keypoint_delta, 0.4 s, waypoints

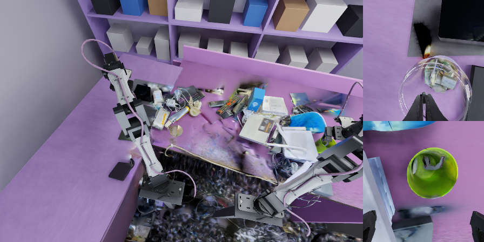R 738 698 325, 18 98 12, 95 -14 -26, 88. L -311 657 601, -19 91 37, 97 22 -6, 2. Camera 831, 0 85 53, 100 0 0

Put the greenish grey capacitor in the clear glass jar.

R499501501496500498505499497 L495531510498501496506503496
